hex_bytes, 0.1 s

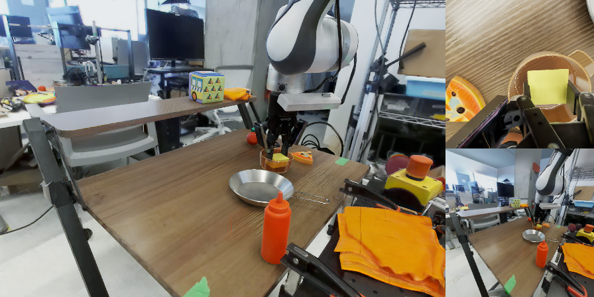R 156 260 606, 2 100 0, -93 1 -36, 41. Camera 292, 2 38 93, 100 -6 0

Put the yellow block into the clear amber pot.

800800800800800800FD2
